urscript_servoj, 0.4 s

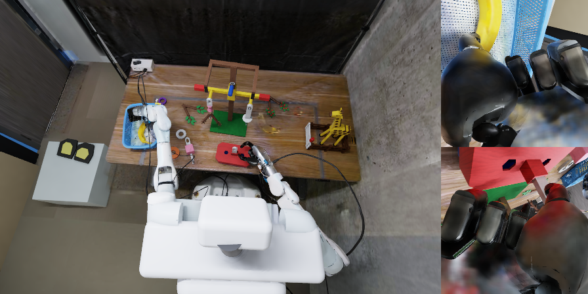R joints -93 -41 -10 -131 -19 -4 -11, 378 -53 114, 23 80 -56, -97 24 -6, 37, tips -30 -137 240, -27 -184 241, -7 -144 142, 13 -145 137, 32 -150 128. L joints 35 10 -8 -82 121 18 -68, 543 535 68, -30 23 -93, 46 88 7, 54, tips -38 137 234, -39 202 235, -12 152 144, 5 158 133, 24 163 123. Camera -47 28 1254, 36 2 -93, 6 -100 0
servoj([-1.6217, -0.7203, -0.1741, -2.2877, -0.3279, -0.0680, -0.1887]) # right
rq_move(156) # right
set_thumb([-0.030, -0.137, 0.240]) # right
set_index([-0.027, -0.184, 0.241]) # right
set_middle([-0.007, -0.144, 0.142]) # right
set_ring([0.013, -0.145, 0.137]) # right
set_little([0.032, -0.150, 0.128]) # right
servoj([0.6168, 0.1785, -0.1364, -1.4328, 2.1068, 0.3177, -1.1931]) # left
rq_move(111) # left
set_thumb([-0.038, 0.137, 0.234]) # left
set_index([-0.039, 0.202, 0.235]) # left
set_middle([-0.012, 0.152, 0.144]) # left
set_ring([0.005, 0.158, 0.133]) # left
set_little([0.024, 0.163, 0.123]) # left

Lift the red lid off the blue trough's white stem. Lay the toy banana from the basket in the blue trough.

servoj([-1.5398, -0.7905, -0.1879, -2.3828, -0.3660, -0.2593, -0.0050]) # right
rq_move(147) # right
set_index([-0.027, -0.183, 0.241]) # right
rq_move(104) # left
set_thumb([-0.038, 0.138, 0.234]) # left
set_index([-0.039, 0.201, 0.235]) # left
